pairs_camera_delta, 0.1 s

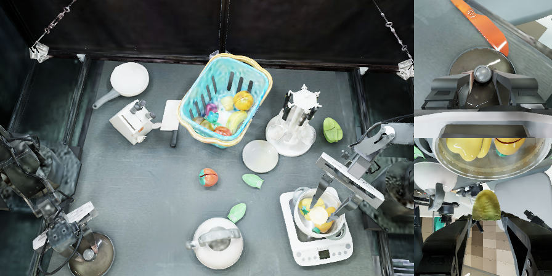R 251 163 770, -51 79 33, 76 60 -26, 35. L -290 281 853, 43 82 38, -78 55 -30, 25. Camera 917, 1 -45 -90

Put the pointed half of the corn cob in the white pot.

R: position x=+3 y=+10 z=+14 rotation rx=-1.7 ry=+1.1 rz=+0.1 grip=-6 | L: position x=+0 y=+0 z=+0 rotation rx=+0.0 ry=+0.0 rz=+0.0 grip=-6
